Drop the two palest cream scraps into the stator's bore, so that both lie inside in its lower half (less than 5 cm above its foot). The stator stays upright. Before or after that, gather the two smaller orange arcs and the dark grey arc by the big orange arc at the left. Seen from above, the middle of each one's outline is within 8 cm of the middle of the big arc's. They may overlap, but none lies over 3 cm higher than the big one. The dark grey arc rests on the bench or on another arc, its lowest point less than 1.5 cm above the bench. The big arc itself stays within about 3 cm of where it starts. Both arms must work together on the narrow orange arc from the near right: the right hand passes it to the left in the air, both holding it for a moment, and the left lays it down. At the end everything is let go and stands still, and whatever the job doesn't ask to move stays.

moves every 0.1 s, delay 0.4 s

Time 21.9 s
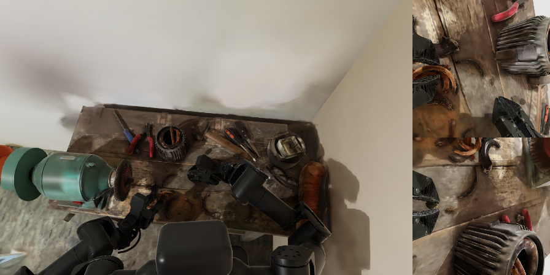C565 R474783336431569522530500595010e576736265 L442783310529570565591500459016e364712214

R499488501 L499490499
R499476502 L498480499
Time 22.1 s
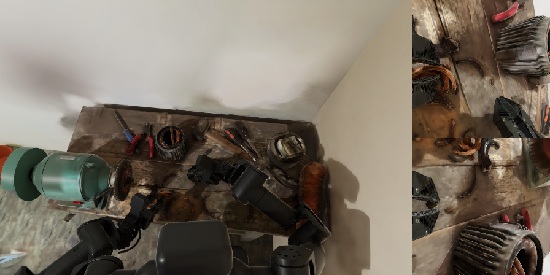C565 R474783336431569522530500595010e576736265 L442783310529570565591500459016e364711215

R492456510 L492473489
R486444516501498500491 L486473479
R477436526502497501491 L490485463
R474437533502497501491 L493494456
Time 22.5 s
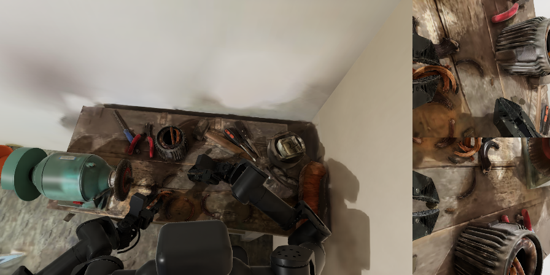C565 R474781336432570521530500595010e575735266 L442781310529571565591500459016e363709214

R467454541502497501491 L480499463
R462469547502498501491 L464498476
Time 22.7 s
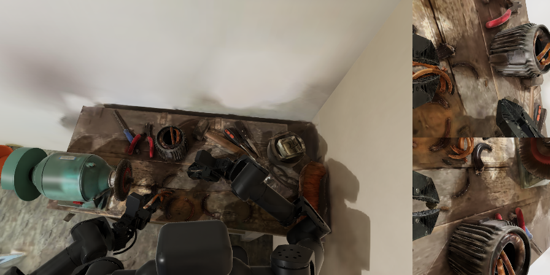C565 R472770338432571520529502596010e573733273 L439773307530570565591500459016e361702210

R464491543 L459498488
R467502538501498500491 L466500491
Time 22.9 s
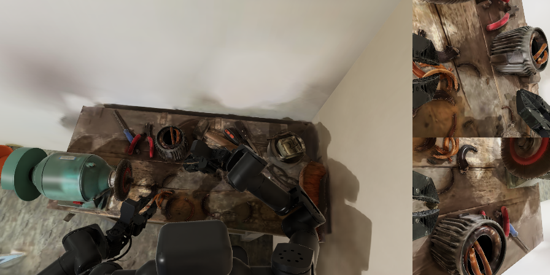C565 R468758344431570519528501596010e568728282 L438771299530569566591501458016e363697200

R475510528 L482500496e504484492
R481509523 L492500499e498490500
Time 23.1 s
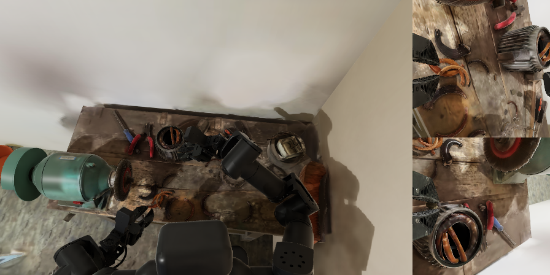C565 R462752353431570518526501597010e561723290 L432771295531569565590499457016e367691190

R488504512500500500521 L500500499
R495501503500500500521
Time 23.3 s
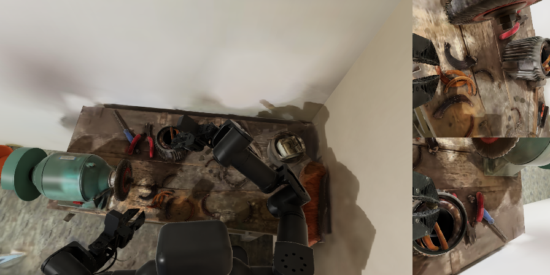C565 R455752362430569518525500597010e555719294 L425770293530570565591500458016e370687184

R498500499500500500518
R499500499500500500508
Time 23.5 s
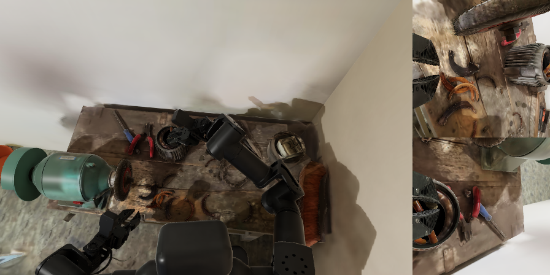C565 R452754367430569518525500597010e551717297 L423770293529570565591500459016e371685183

Re502496502
Re502496502
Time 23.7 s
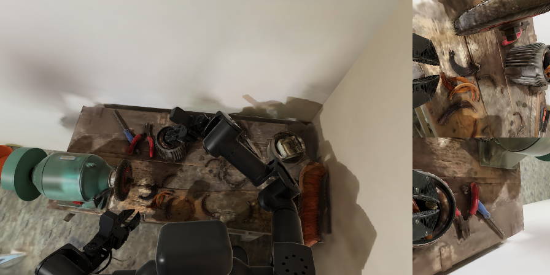C565 R451754368430569518525500597022e549717297 L423771293529570565591500459016e370684184

R501501502
hold
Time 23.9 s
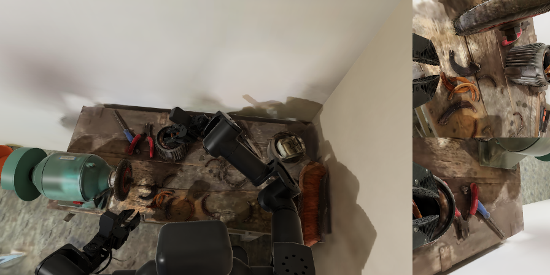C565 R451754367430570518525500597029e549717297 L423771293529570565591500459016e370684184

hold
hold
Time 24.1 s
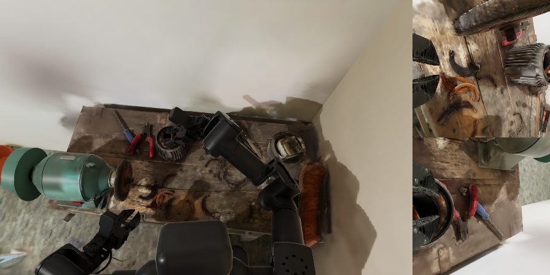C565 R450754367430569517524500597029e550716298 L423770293529570565591500459016e370684184

hold
hold
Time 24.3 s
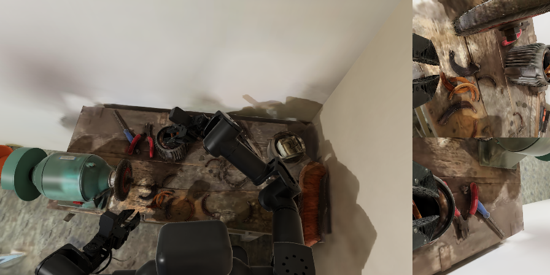C565 R451754368430570518525500597029e550716298 L423770293529570565591500459016e370684184

hold
hold
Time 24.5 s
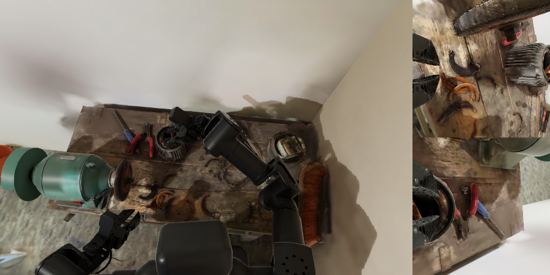C565 R451755367430570518525500597029e550716298 L423770293529570565591500459016e370684184

R513494499
R526489498
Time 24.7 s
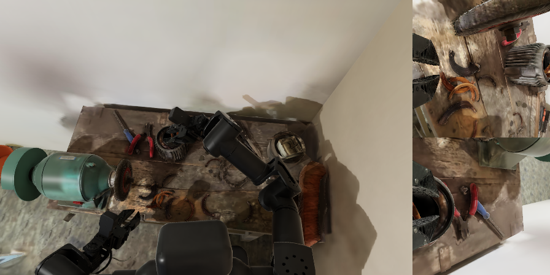C565 R450754367430569518525500597029e550716298 L423770293529570565591500459016e370684184

R545486499
R556488497
R552493498
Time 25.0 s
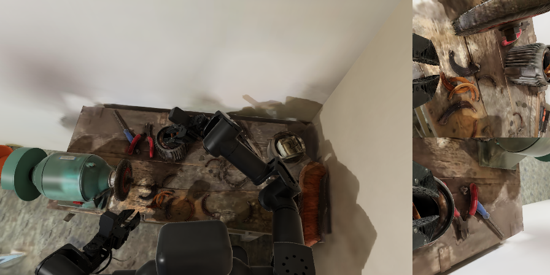C565 R451754367430570517524500597029e552716298 L423770293529570565591500459016e370684184

R541497498
R521500497
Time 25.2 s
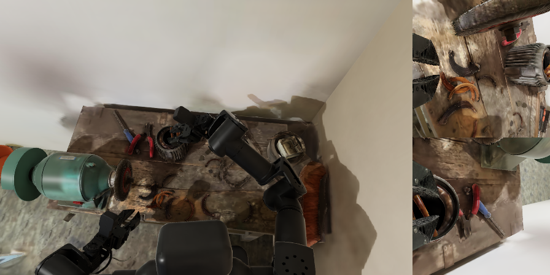C565 R459750366430569517524500597029e558715296 L423770293529570565591500459016e370684184

R508502499
R500501498
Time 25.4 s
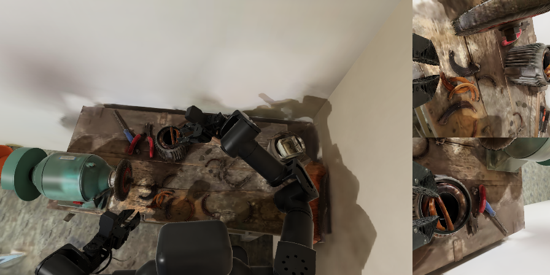C565 R467748365430569518524500597029e564715295 L423770293529570565591500459016e370684184

hold
hold
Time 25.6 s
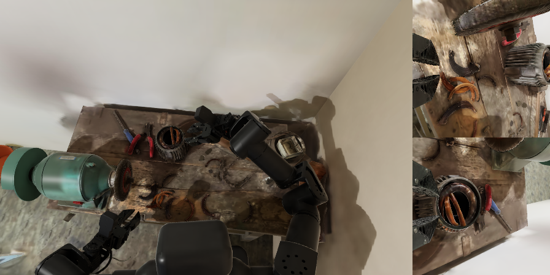C565 R475748365431570518525500597029e570714293 L423770293529570565591500459016e370684184

hold
hold
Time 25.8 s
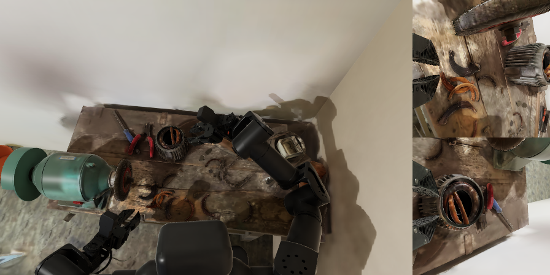C565 R475748365430570518525500597029e570714293 L423770293529570565591500459016e370684184

hold
hold
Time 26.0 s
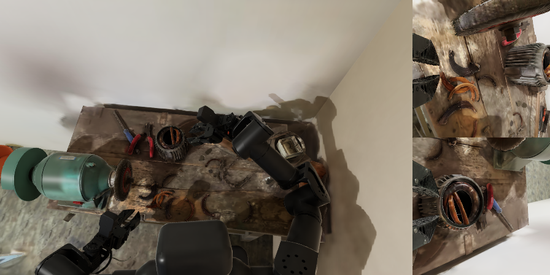C565 R475748365430570518525500597029e570714293 L423770293529570565591500459016e370684184

hold
hold
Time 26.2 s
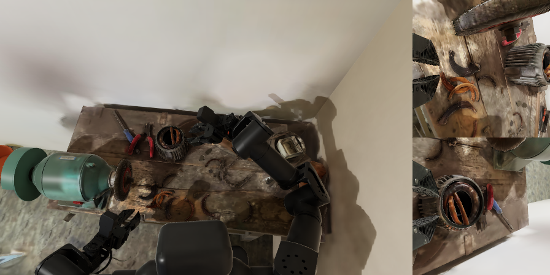C565 R475748365430570518525500597029e570715293 L423770293529570565591500459016e370684184

hold
hold
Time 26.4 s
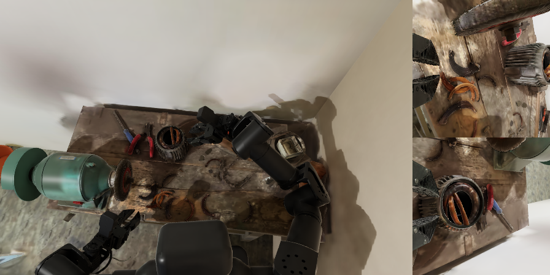C565 R475748364430570518525500597029e570715293 L423770293529570565591500459016e370684184

hold
hold
